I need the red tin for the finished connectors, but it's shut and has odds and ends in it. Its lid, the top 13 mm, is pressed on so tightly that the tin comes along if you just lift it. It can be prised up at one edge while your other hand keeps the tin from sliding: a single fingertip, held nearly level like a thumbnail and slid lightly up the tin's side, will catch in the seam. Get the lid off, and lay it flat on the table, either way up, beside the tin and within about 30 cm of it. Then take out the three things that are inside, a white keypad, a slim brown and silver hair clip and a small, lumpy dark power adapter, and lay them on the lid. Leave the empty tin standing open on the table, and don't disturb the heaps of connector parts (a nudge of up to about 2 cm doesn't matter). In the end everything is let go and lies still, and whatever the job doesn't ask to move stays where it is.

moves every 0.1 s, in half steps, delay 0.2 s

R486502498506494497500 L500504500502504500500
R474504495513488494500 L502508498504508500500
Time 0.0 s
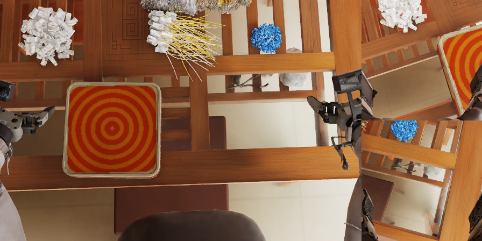C579 R587765320477559577596499530121e585759200 L414761312518559579597503476121e430756196

R449512488519478490487 L501516494504514502488
R436514484526470487487 L503520494505518505488e463490475
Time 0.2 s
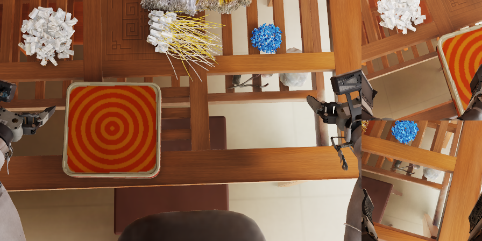C579 R585764320475555580594495533121e584759198 L414761312521557579596503472121e430756196

R418520480530464484480 L501526494507520505480e450486467
R410524477534460482487 L505532491507526505486
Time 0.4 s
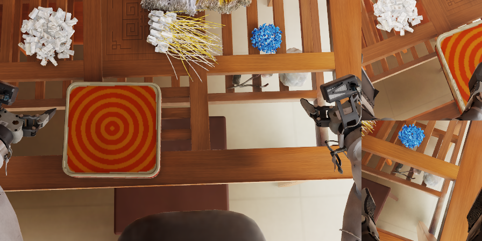C579 R578765319469548582590486542110e583758194 L415762312525555580594505467111e427755194

R403528474534458482481 L505534489507526505481
R406528474534458482487e550476470 L505530491507526505487e448480479
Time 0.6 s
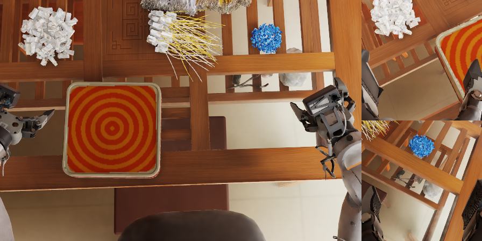C579 R569765318460538583581473551099e584758189 L416765311532553579590509458099e423754191

R406526474537458480481e564474488 L503530492508526503481e438474480
R409530472535456478487 L503536488507526507486
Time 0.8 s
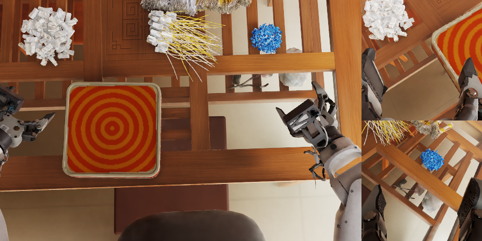C579 R559766316450529582572461558087e587756186 L417767310539550578586512450088e418752190

R406530474535456478481 L503536490507526505480
R410524479537458478487 L505530493508526503487e428460493
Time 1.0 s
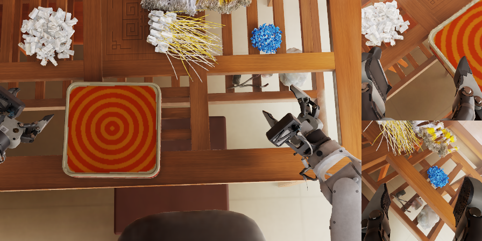C579 R550769313440522577559447561076e593754186 L417771309545549575580516442076e413750189

R408524478537458480481 L501532490507526507481e420452496
R408524480539458481487 L506536487507528507487
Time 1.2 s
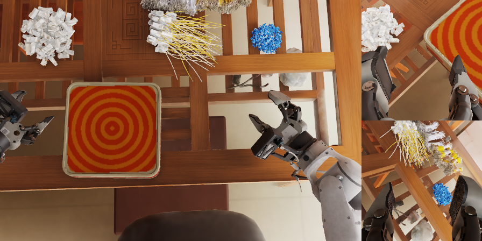C579 R541771311430516570545434560065e596752189 L418772309552545573574519436065e407747188

R410524481539458479481 L505536489507526507481
R411522483539458479487 L505532493507526505487
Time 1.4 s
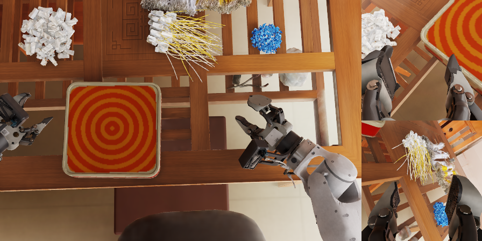C579 R531773309421512561531423555053e598752195 L418776308558545568567523429053e401743189

R411522483539456481493 L505530495507528505492e440450531
R411524485539458481500 L503532494509526505500e439444539
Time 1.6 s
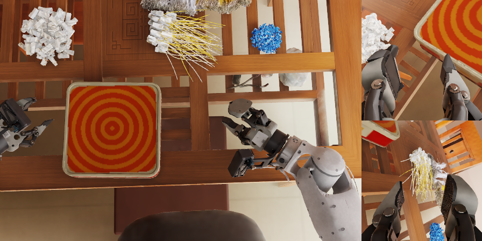C579 R522775307414510550517413547042e599752201 L419779307563543564559526424042e396740191

R411526485541458481500 L501536490507528509500
R409528485541458481500 L503536490507528507500
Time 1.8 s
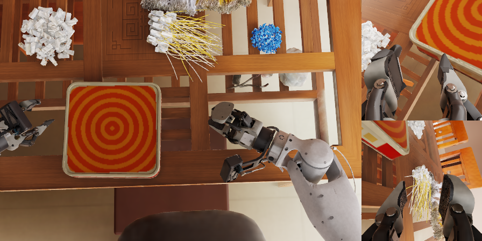C579 R513778305408511537503406535041e597753209 L420781307569541560551531420041e391735195

R423526488534464482500 L502524498507522505500
R433522490530468486500 L500522498505518505500e485476542
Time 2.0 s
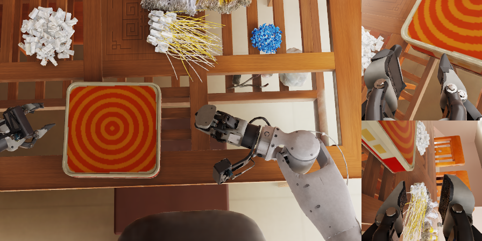C579 R504781303404513524492402520041e594753216 L420785306574541554542535416041e388732199

R452516494521478491500 L500514498506514503500e486476534
R464510496513484494500 L499514496502510502500
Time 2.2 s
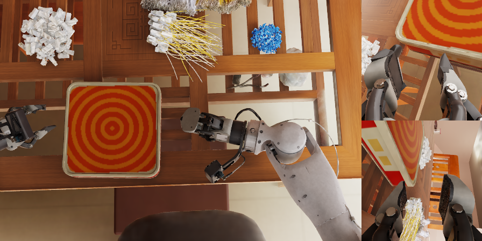C579 R498784301402516515485401508041e591753222 L421787306577540550536537415041e387730203

R482506498506492497500e499492524 L500508498
R494502499e506492513
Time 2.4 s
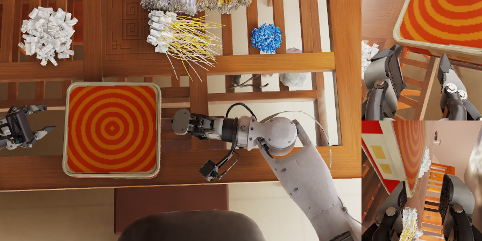C579 R494785301402518510482402502041e589753226 L421788305578541547532538413041e386729206

R502504500
hold
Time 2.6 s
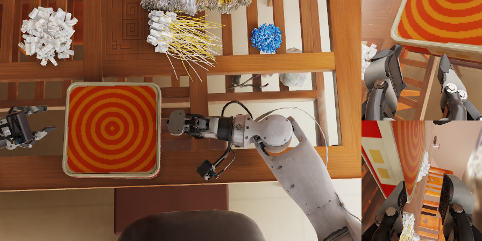C579 R493785301402518509482402501041e589752227 L420788305578541547532538413041e386729206

hold
hold
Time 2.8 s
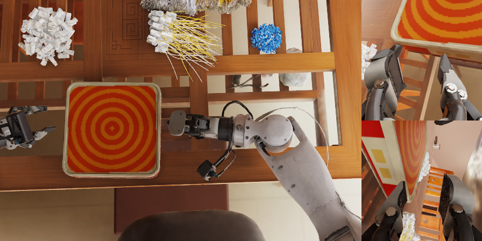C579 R493785301402518509482402501041e589752228 L421788305578541547532538413041e386729206

hold
R498504500 L502504500
R496510500 L504506500
R496512500 L506506501
R494512499 L506506501
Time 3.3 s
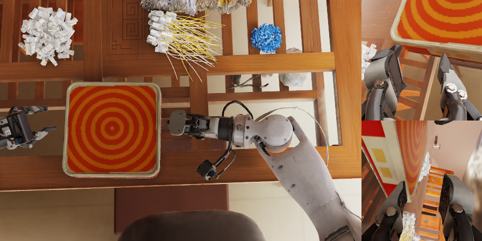C579 R493786301402518509482402501041e589752228 L421789305578541547532538413041e386729206

R494512499 L504508500
R494510499e503494510 L504508500e495492507
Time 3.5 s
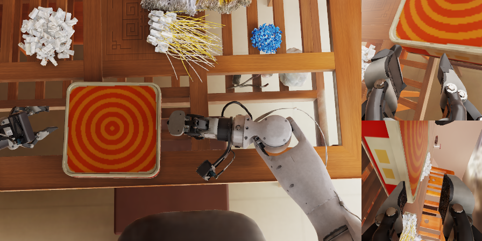C579 R493787301402518509482402501041e588752228 L422789305578541547532538413041e386729207

R494510499e502494512 L504508500e493490509
R496514500 L502510498
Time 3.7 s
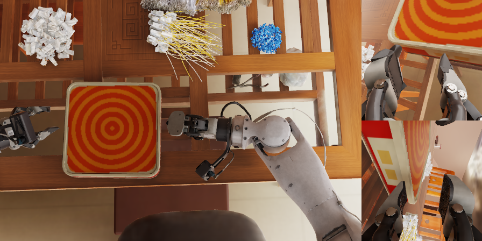C579 R492788301402517509483402501041e588752229 L422790305579540547532539414041e386729207

R496514500 L502508500
R494512499 L502506500500502502500
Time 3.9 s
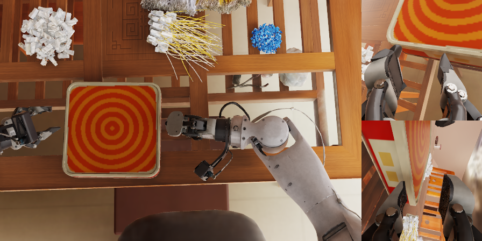C579 R492790301402518509482402501041e588751230 L423791305578541547532538413041e386729208

R494512499 L504508500
R494510499 L506506501
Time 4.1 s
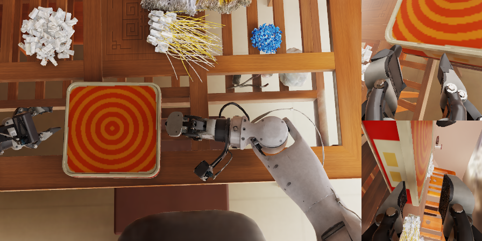C579 R491791301402518509482402501041e587752230 L423792305578541546531539413041e386729208

R494510499 L506508501
R494512499 L504508500
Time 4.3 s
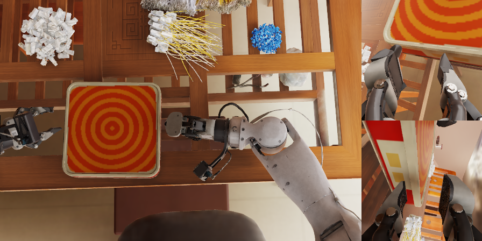C579 R491792301402518509482402501041e587752230 L423792305579541546531539413041e386729208

R494512497e499496512 L504508500
R490506497e500494512 L508504501
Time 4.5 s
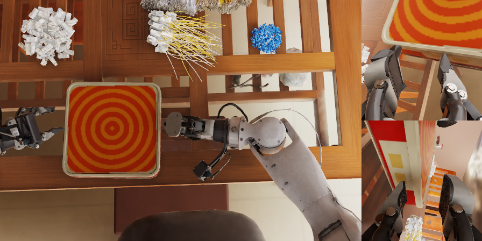C579 R491793301402518510482402501041e586752231 L424793305579541546531539413041e387729209

R490504499 L512500500
R488500500 L514498500e494492499
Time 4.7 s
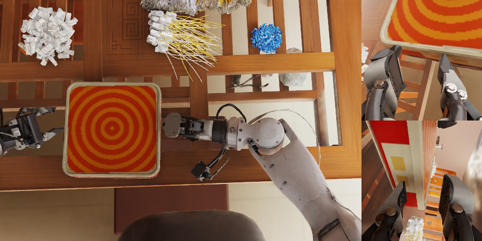C579 R490794301402518509482402501041e586751231 L424794306578542546531539413041e387730209

R484500498 L512498500e494492499
R484500498 L512502498
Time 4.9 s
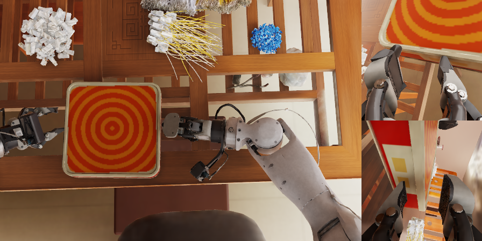C579 R489794301402518509482402501041e586751232 L426793306578541547531539413041e387729209

R486500498 L512500500
R484500498 L514500498
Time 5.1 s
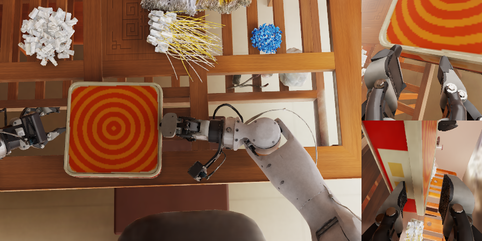C579 R488794301402518509482402501041e585751232 L427794306578542546531539413041e386729209

R500500500 L500500500500500500500
R500500500500500500500
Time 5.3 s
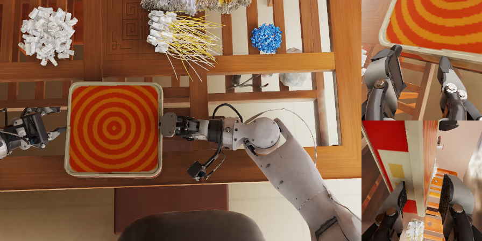C579 R488794302402519510481402501041e585751232 L427794306578542547531539413040e386729209

hold
hold
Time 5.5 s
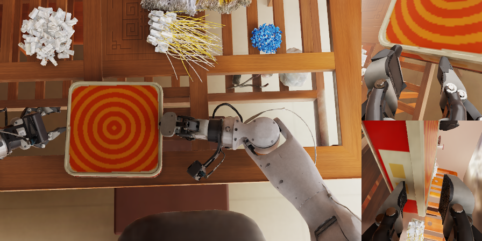C579 R488794302402518510482402501041e585751232 L427794306578542547531539413040e386729208

R496492498
R494484497
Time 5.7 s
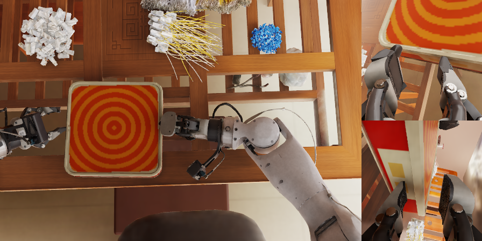C579 R488794302402519510481402501041e585751232 L427794306578542547531539413040e386729209

R492478499
R492474499
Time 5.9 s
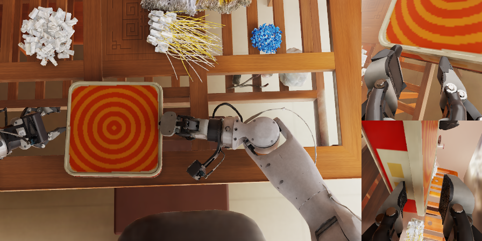C579 R487793302402519510481402501041e585751232 L427794306578542547531539413040e386729209

R486476498
R480478498
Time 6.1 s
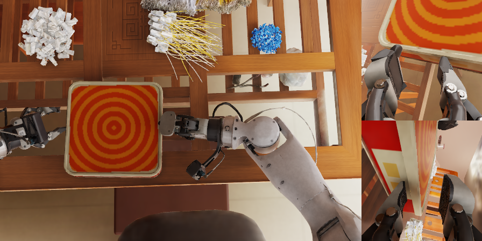C579 R487792302403520510480402501041e586751232 L426794306578542547531539413040e386729209

R482482498
R480484498
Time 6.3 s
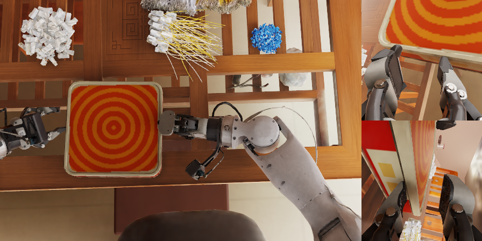C579 R487791302403520511480402502042e586751232 L426794306578542547531539413040e386729209

R478484497
R476482497
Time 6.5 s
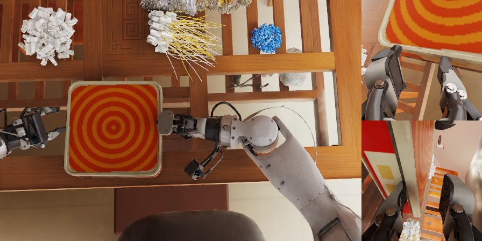C579 R486790302403520511480402502042e586751232 L426794306578542547531539413040e386729209

R480482498
R492488501500500500460e505494509
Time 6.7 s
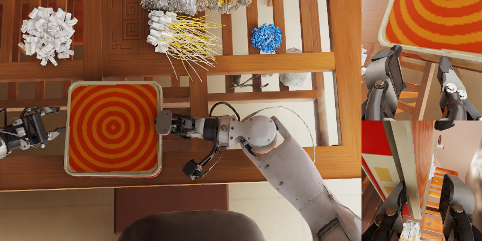C579 R484789301402519510481402501042e586751232 L427794306578542547531539413040e386729209

R496490500500500500460e509492507 Le494490503
R500492500502500500473 Le494490503
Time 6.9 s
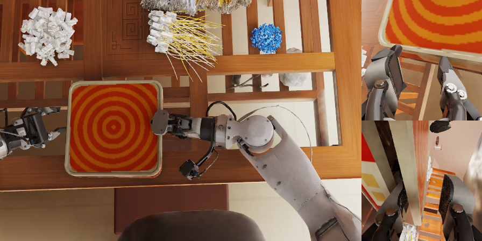C579 R483788301402519510481402502028e586751233 L427794306578542546531539413040e386729209

R500498500500500500488 L496502501
R500498500500500500487
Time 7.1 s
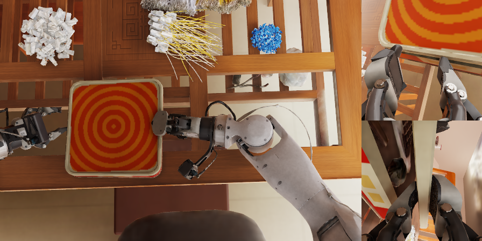C579 R483787301402519510481402501014e586750233 L427794306578542546531539413040e386728209

R500498500500500500487
hold
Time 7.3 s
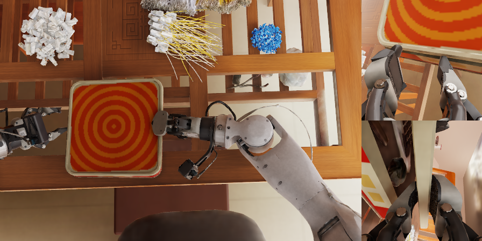C579 R483787301402519510481402501014e586750233 L427794306578542546531539413040e386728209

hold
hold
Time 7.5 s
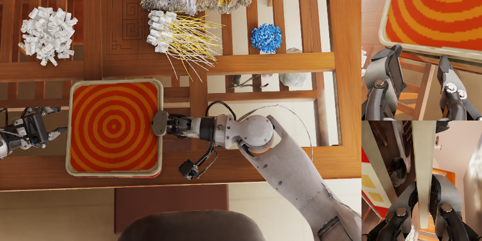C579 R483787301402519510481402501014e586750233 L427794306578542546531539413040e386728209

hold
hold
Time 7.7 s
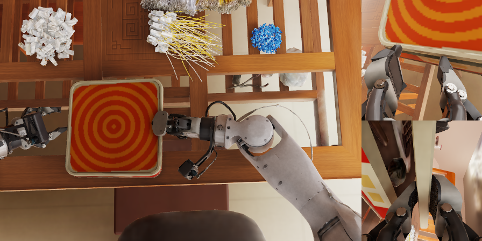C579 R483787301402519510481402501014e586750233 L427794306578542546531539413040e386728209

hold
R500484502 L496490500
R500470500 L494482499
R522454503 L490466499
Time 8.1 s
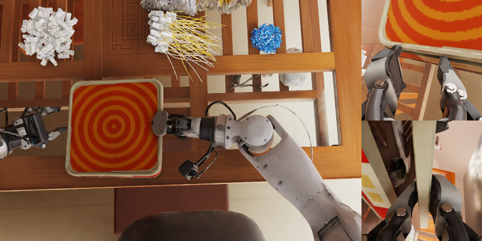C579 R483786301402519510481402502014e587750233 L427793306578542547531539413040e385727209

R544448505 L490456499
R582468506 L497444496494486499500
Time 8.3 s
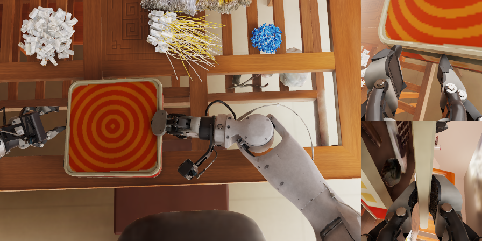C579 R483782301402519510481402501014e590749233 L426791306578542546531539413040e384726208

R608488504 L507438489488472497500
R626504506500500496490 L530448471485462492513
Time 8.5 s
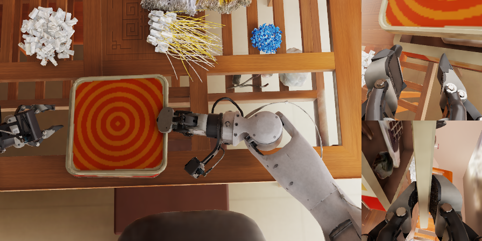C579 R490777302402518510482402501014e595747231 L424785307575543550536537414040e382723204

R626504508501498494490 L545462465481456492513
R626506510499500494490 L560482457477456491523e483456443
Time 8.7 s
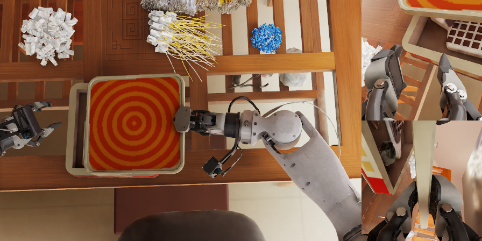C579 R502777302402519509481402501014e601745229 L426779306568543559549533419044e379719197

R626506510499500494490 L566488458479458491516e491472457
R626506508 L570492456479458491523
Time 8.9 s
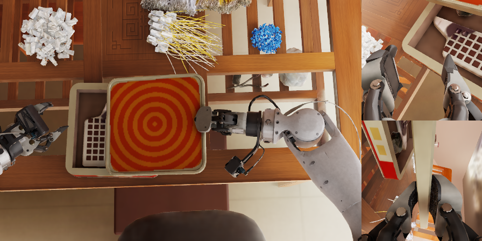C579 R514777302402520508480402501014e606742228 L431776303558546567565525428057e378716191

R626504510501500494490 L569490460479456489516
R620520511501500494490 L573488463479456487523
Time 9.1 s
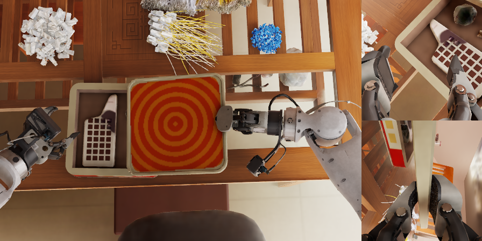C579 R527777303403521507479402501014e610739227 L436776299546551573577518438071e378715187

R616532510501500494490 L573486465481454488516
R576554507 L566486470485462488519
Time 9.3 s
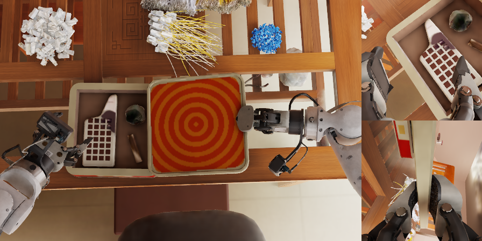C579 R539778303403523506477403500014e612736227 L442775296535555576587511452085e380719184

R539566509 L562486475487468488512
R508558503 L542490485491476493511
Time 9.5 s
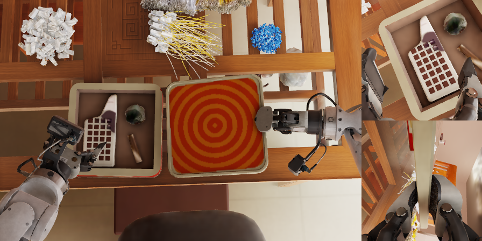C579 R548783304403525507475403500014e612736228 L448775293525559577594506465097e384725183

R498544500498500498490e483502522 L538490489495486493506
R498522500e496496516 L517494496498494498500
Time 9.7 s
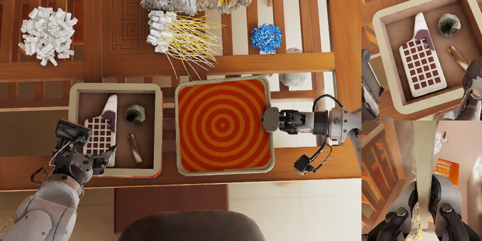C579 R549789304403525507475403500014e610737230 L452774291518562577597502475105e388730183

R500510498 L510496499
Le507506495
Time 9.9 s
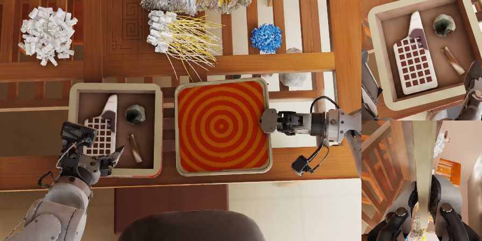C579 R549792304404525506475403500014e609738231 L454774290517562576598501478108e390732184

Le507506495
hold
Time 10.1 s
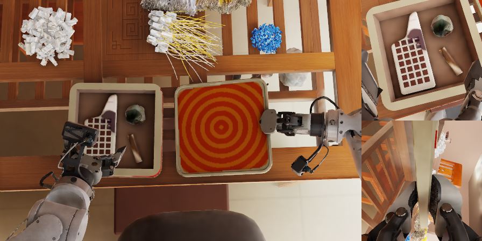C579 R549792304404526506474403500014e609737232 L454773290517562576597501477108e390733184

hold
hold
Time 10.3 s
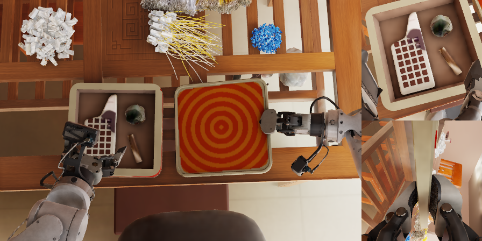C579 R549792304404526506474403500014e609737232 L454773290517562576597501477108e390733183

R502500500500500498529 L498502502496498500500
R502500500500500496529 L498506504494496499500
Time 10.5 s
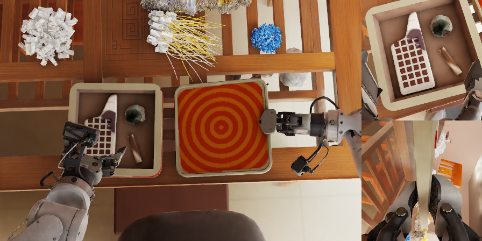C579 R549792304404526506474403500014e609737232 L454773290517562576597501477108e391733183

R500502500499500492540 L495512511490494501495
R500502500500500486534 L495518511486494502495
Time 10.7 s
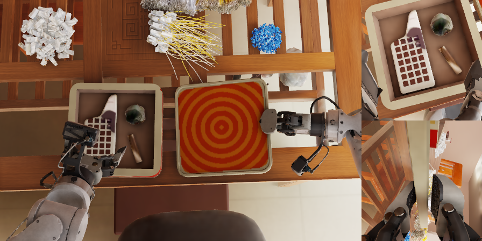C579 R549792304404527507473404500036e609737231 L454774291516564575598501479108e391734184

R500502498500498482540 L492520515482492502491
R502500496500498482535 L492524517480492501493
